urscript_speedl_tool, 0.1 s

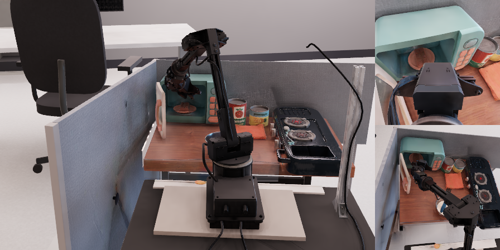R 5 446 1453, 31 57 76, 93 -1 -37, 17. Camera 566, 0 36 93, 100 0 0

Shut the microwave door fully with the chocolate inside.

speedl(in_tool([-0.019, -0.038, -0.244, -0.86, -1.06, 0.72]), a=5)
rq_move(176)
